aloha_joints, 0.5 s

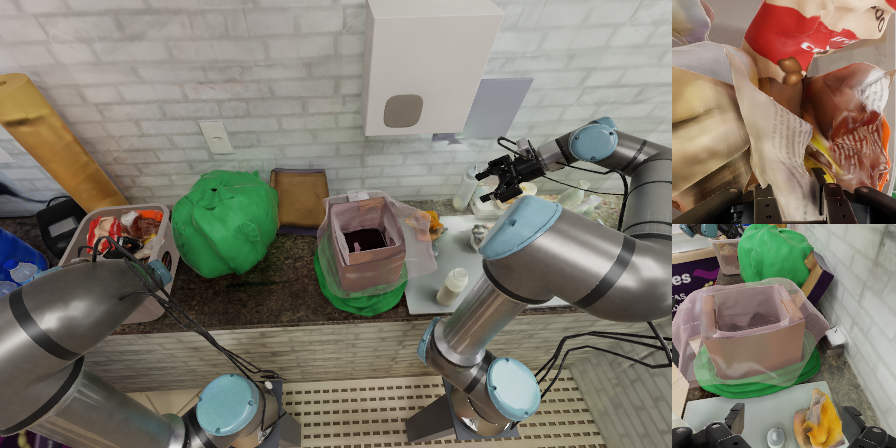R joints 48 -84 91 -68 -53 49, 509 -372 318, 12 70 -70, 98 -18 -1, 87. L joints 131 -73 125 -178 -123 125, 448 677 154, 74 -10 -67, 66 -6 75, 33. Camera -116 73 967, 62 -2 -78, -4 -100 -1
[2.280, -1.279, 2.182, -3.112, -2.153, 2.184, 0.38, 0.839, -1.471, 1.582, -1.190, -0.923, 0.856, 0.99]

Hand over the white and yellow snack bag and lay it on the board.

[2.303, -1.397, 2.157, -2.950, -2.160, 2.209, 0.37, 0.839, -1.471, 1.582, -1.190, -0.923, 0.856, 1.00]
